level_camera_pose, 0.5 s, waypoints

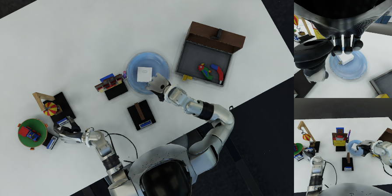R 37 1239 104, -5 97 -22, 72 -12 -69, 45, tips -9 -62 138, -9 -121 136, 5 -76 88, 19 -80 86, 30 -85 75. L -333 1280 -4, -46 32 83, -89 -12 -45, 39, tips -4 71 136, -5 123 135, 7 79 84, 22 81 85, 36 82 77. Camera 1339, 0 100 7, 100 0 0
R509810276495597478572488431045t500500500i500500500m500500500r500500500l500500500 L417820249454532583411488455039t500500500i500500500m500500500r500500500l500500500

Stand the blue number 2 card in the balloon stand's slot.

R509810276495597478572488431043t500501500 L417821249455533583411490455000
